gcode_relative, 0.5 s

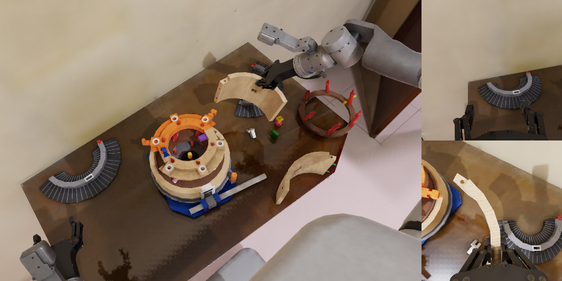R 475 -431 223, 59 27 -76, 48 -87 6, 13. L 469 216 214, 96 -15 -25, -16 -99 -1, 72. Camera 130 48 901, 37 -31 -88, -65 -76 0

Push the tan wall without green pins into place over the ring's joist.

T1 G91 G1 X36.3 Y73.0 Z6.5 A0.3 B9.0 C-11.7 S0.0
T2 G91 G1 X0.0 Y0.0 Z0.0 A0.0 B0.0 C0.0 S72.4
